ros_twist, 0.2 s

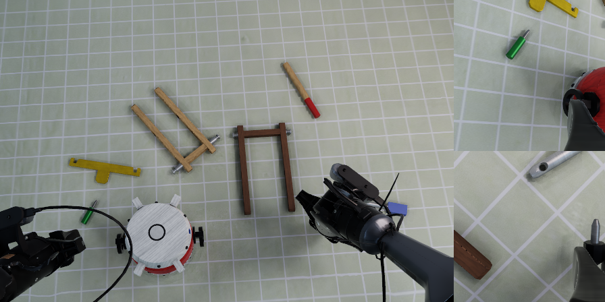R 253 -160 41, 13 -13 -98, -69 -72 0, 11. L 216 292 163, 52 -30 -80, 12 -90 42, 24. Camera -5 42 1074, 37 -2 -93, -4 -100 0

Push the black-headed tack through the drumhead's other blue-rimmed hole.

right_twist: {linear: {x: 0.000, y: 0.000, z: -0.004}, angular: {x: 0.00, y: 0.00, z: 0.00}}
right_gripper: {position: 0.000}
left_twist: {linear: {x: 0.000, y: 0.000, z: 0.000}, angular: {x: 0.00, y: 0.00, z: 0.00}}
left_gripper: {position: 0.025}
